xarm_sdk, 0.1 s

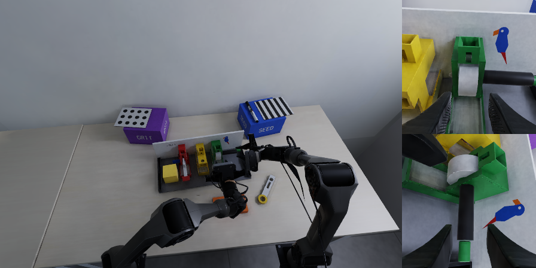R 416 -159 96, 47 69 -55, 70 8 70, 34. L 361 -73 93, 94 9 -33, 10 -100 2, 38. Camera -77 17 874, 62 -1 -79, -6 -100 -3
right.set_servo_cartesian([416.3, -159.2, 95.7, 128.0, -26.6, 126.3])
right.set_gripper_position(287)
left.set_servo_cartesian([361.0, -73.4, 92.6, 176.6, -70.6, 8.8])
left.set_gripper_position(319)

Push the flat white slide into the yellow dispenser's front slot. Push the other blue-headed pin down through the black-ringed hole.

right.set_servo_cartesian([413.2, -166.5, 95.8, 128.5, -26.5, 125.5])
right.set_gripper_position(295)
left.set_servo_cartesian([358.0, -69.7, 85.6, 178.8, -69.6, 6.8])
left.set_gripper_position(325)
